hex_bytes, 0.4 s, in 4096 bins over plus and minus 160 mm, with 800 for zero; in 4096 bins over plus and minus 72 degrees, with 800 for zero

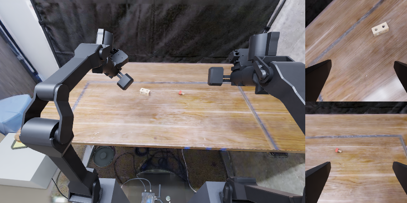R 284 330 449, 3 60 80, 100 0 -4, 86. L -159 395 554, 11 77 62, 73 36 -58, 86. Camera 626, 0 72 70, 100 0 0

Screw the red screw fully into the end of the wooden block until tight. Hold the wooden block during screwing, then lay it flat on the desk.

8008008008008008000009418ACBDA7667CFAC7000
